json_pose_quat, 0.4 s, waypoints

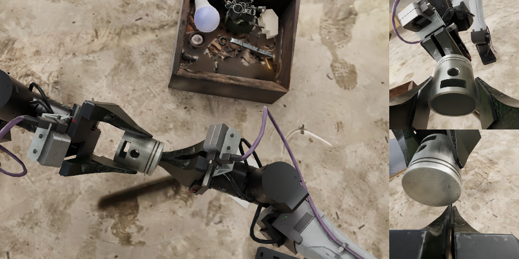R 114 -10 246, 3 100 -1, 98 -3 -18, 1. L 104 26 296, -12 -98 16, -93 5 -36, 57. Camera 11 3 866, 27 -9 -96, 30 -94 17
{"right": {"position": [0.114, -0.010, 0.246], "rotation": [0.535, -0.550, -0.448, -0.459], "gripper": 0.001}, "left": {"position": [0.104, 0.026, 0.296], "rotation": [0.466, 0.335, -0.557, 0.601], "gripper": 0.057}}

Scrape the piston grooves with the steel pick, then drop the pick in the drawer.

{"right": {"position": [0.096, -0.011, 0.252], "rotation": [0.619, -0.619, -0.342, -0.340], "gripper": 0.000}, "left": {"position": [0.109, 0.024, 0.289], "rotation": [0.349, 0.224, -0.630, 0.656], "gripper": 0.015}}
